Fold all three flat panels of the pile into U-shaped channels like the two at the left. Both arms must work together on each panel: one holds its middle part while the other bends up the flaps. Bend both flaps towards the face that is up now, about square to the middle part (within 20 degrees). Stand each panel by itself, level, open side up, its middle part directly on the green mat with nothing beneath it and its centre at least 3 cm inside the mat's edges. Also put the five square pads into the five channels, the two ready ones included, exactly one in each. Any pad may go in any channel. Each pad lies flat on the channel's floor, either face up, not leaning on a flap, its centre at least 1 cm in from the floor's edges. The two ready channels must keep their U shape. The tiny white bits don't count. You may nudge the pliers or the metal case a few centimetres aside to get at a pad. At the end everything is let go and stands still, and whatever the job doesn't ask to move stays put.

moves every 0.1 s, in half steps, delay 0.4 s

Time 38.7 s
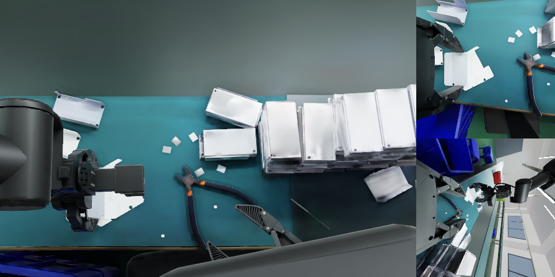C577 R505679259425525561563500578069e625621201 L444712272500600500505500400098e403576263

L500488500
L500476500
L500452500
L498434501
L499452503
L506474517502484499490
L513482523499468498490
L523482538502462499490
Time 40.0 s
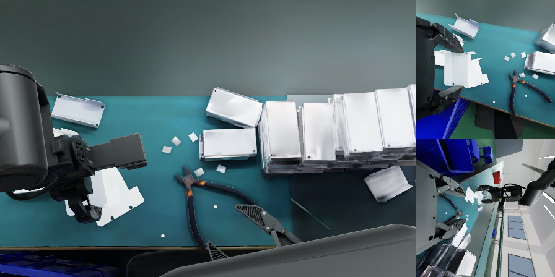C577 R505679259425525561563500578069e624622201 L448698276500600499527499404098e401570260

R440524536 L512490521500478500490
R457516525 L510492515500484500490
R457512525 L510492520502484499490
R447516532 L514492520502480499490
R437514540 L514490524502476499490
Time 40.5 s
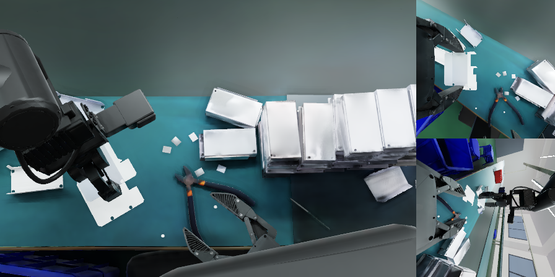C577 R494685266425526561563500578069e614631201 L452694283500600499553499415098e403572263

R456510528 L511492517500484500490
R457506530 L509492518502484499490
R447510537 L512490521502480499490
R437504544e438528514 L514490524502478499490
R457502530e455518508 L509492518500484500490
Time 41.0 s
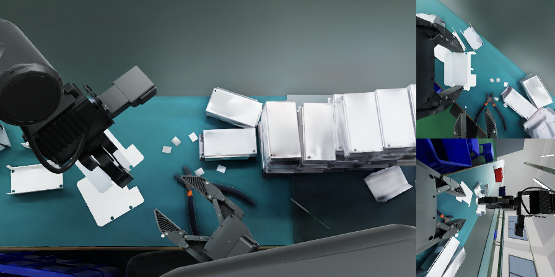C577 R482689273425525561563500577069e602640204 L455691287500600499567500426098e405572264

R459500535 L503496510500494500490
R453504541 L501500506
R449496542500500500500
R458498534
R474498519
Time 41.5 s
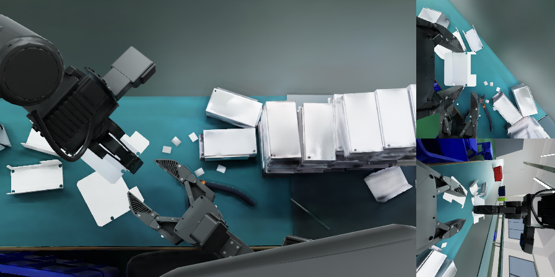C577 R470692281425525561563500578069e591645207 L457690291500600499577499437098e406571266

R490494507e500502522
R498492501e510500520
R497480499
R495476498
R496480497
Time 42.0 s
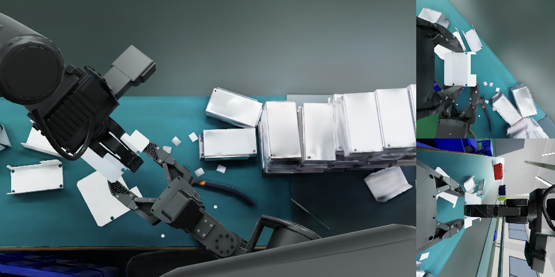C577 R462692289425526561563500577069e582648212 L458690291500600499577500437098e406571266

R496482497500500500495
R496480497501500502495e509500514
R496482497e510500515
R495482498
R496486500
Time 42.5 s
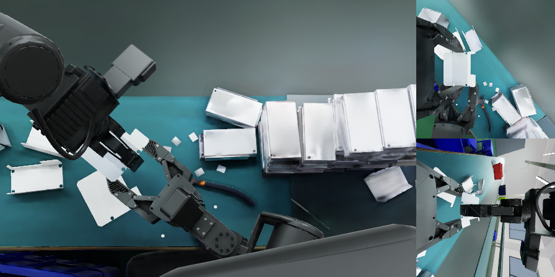C577 R462688289425527561563499578069e584648214 L458689292500600499577500437098e406571266

R496486500500500500491
R497486499500500500491
R497486499501500502493
R497492499498500501485
R499498498500500500487e507500514
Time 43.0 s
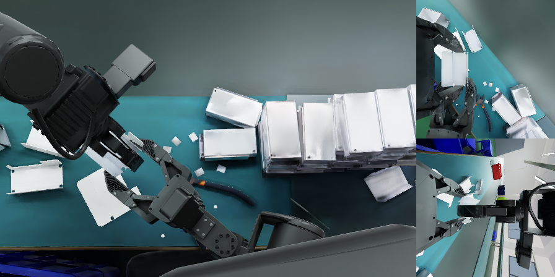C577 R462686289425526561563500577065e586648216 L458689292500600500577500437098e406571266

R499498498500500500490e507500514
R496498495
R496498497
hold
R496498497500498500506
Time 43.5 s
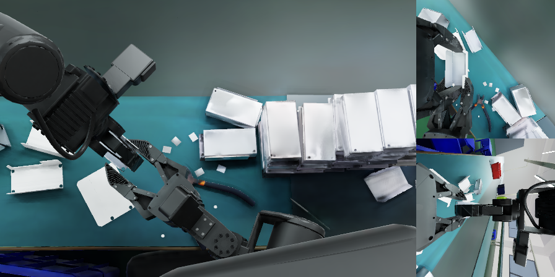C577 R462684289426526562564500577049e587648217 L458689292500600500577500437098e406571266

R496500497
R505500493500498500520
R512500488500500500520
R533500473500500500517
R551502459500500500508
R562506454
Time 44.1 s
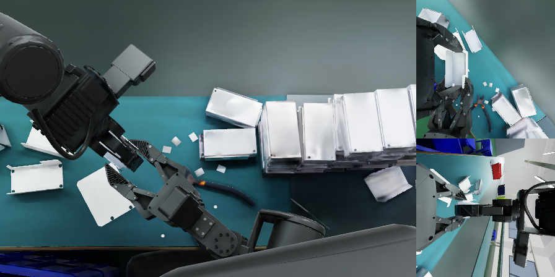C577 R462684289425526561563500577050e588648217 L457690292500600499577500437098e406571266

R539504470
R536500474 L502504513500514500490
R545490469 L503508525500528500490
R556496459 L503512530501532502490
R556494459 L503516530500532500490
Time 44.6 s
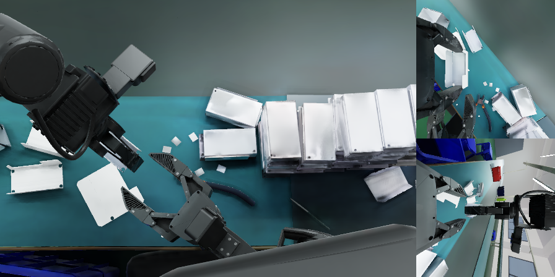C577 R470683281425526561563500578069e597644213 L458690291500600499577500437098e407571266

R556494459 L504520527500532500490
R557494461 L502522528501532502490
R558496463 L501526526498532501490
R559496465 L499530525498530501490
R561496466e542458482 L500530527499530503490
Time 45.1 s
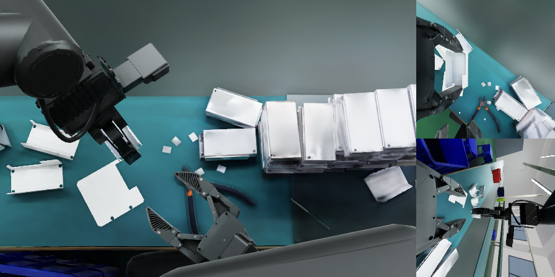C577 R482681272425525561563500578069e608638209 L459692298501600500559500419098e412571270

R558498469e540458485 L500530522499530503490
R539502483 L500520513498518501490
R528502493 L494528501
R526498499 L496536500
R525502497 L495536494
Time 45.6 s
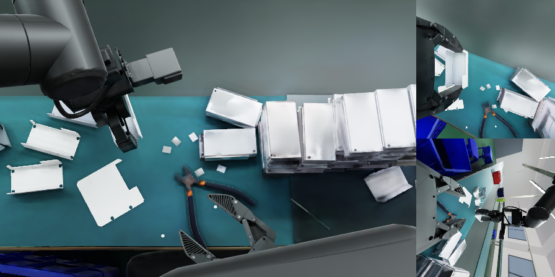C577 R496679263425525560563500578069e619628206 L460699307500600500532500405098e418573275

R520500499 L496530495
R518500500 L496524497
R514500502 L496520497
R512500501 L496516497
R512500501 L496514497
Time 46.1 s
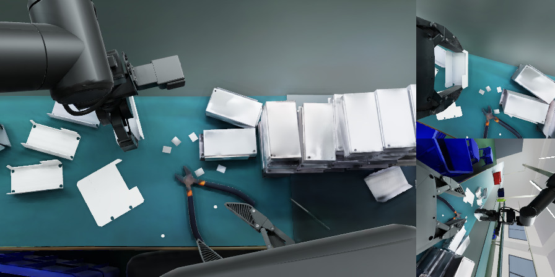C577 R502679260424526560562500578069e624624206 L460706308500600500527499404098e421577277

R512502501 L497514499
R511502504 L496512500
R511502504 L495512498
R511502504 L496510497
R508502503 L496506497501500502514
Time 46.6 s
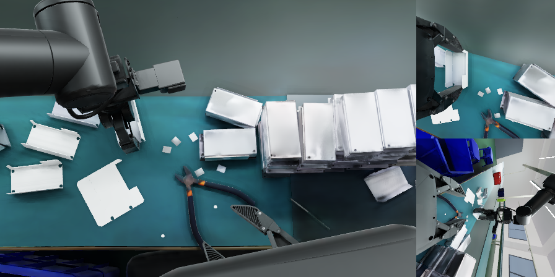C577 R504678259424526560562500578069e625622206 L460710308500600499527499404098e422580277

R506502504 L496504497501500502510
R504502505 L498502496500500500507
R504502505 L497502495
R504502505 L496502497
R504502503 L496502497
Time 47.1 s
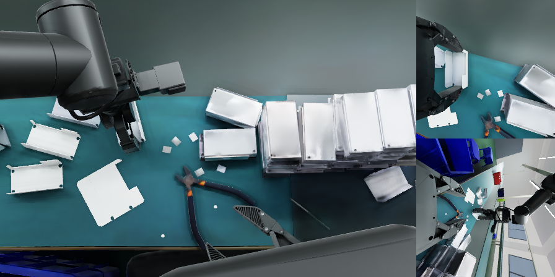C577 R505678259424526560562500578069e626621206 L460711308500600500527500404101e423581277

hold
hold
hold
hold
L500488500
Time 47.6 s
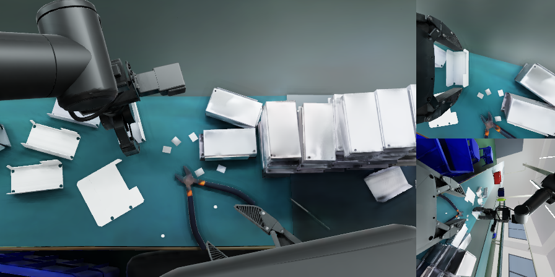C577 R505679259425526561563500578069e626621206 L460712307500600500527500404107e423581277

L500476500
L500454504
L500440504
L497454479500494500500
L491478449500488500500
L488490430500486500500
L493492454500492500500
L496498455499492498500
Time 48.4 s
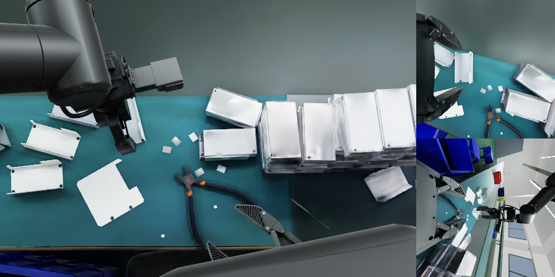C577 R505679259425526561563500578069e626621206 L459703306500600500528500404107e420576276

L491504444500486500500
L488508430497486499500
L494506452499492498500
L494506461500492500500
L495508462500492500500
